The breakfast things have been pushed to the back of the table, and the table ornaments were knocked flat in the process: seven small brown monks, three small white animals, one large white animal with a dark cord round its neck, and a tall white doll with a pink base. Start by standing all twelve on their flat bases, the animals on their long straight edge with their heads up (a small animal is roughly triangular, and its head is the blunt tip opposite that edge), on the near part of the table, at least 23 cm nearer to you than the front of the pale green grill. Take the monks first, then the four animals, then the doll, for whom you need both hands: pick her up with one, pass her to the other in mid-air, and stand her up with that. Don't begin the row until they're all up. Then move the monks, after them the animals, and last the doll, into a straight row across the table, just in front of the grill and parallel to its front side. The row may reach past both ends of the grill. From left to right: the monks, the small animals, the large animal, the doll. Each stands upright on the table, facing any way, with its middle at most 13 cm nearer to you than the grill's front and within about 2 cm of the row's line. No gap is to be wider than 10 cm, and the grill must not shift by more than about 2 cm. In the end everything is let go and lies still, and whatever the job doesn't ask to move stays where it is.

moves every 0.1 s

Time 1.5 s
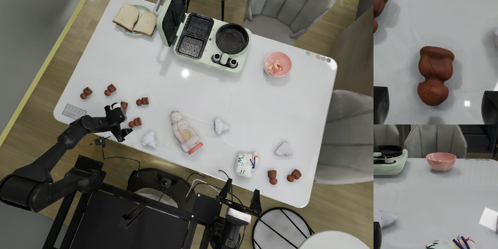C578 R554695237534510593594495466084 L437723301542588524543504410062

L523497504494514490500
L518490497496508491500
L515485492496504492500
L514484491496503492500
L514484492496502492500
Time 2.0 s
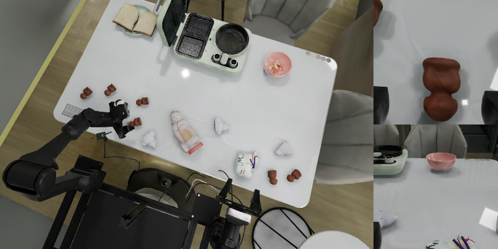C578 R554695237534510593594495466084 L439725303545587519537502407062

L514485491496502492500
L512487491497502493500
L509490492497502495500
L506493494498502497500
L504496496
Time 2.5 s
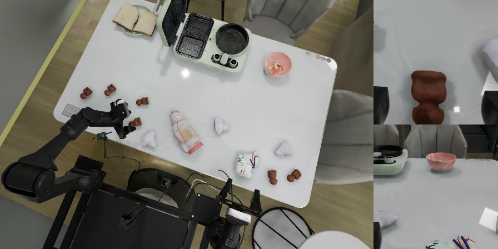C578 R554695237534510593594496466084 L442722302550585517535498406062

L502499497
hold
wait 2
L499511500
L498521501501500501500
L497532502501500503500
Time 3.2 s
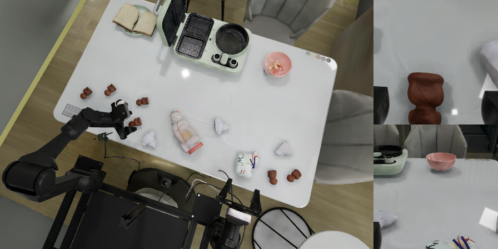C578 R554695237534510593594496466084 L442724302551584517536497407062

L495539502502500505500
L498535502501500504500
L503530501501501503500
L505522500
L505518498
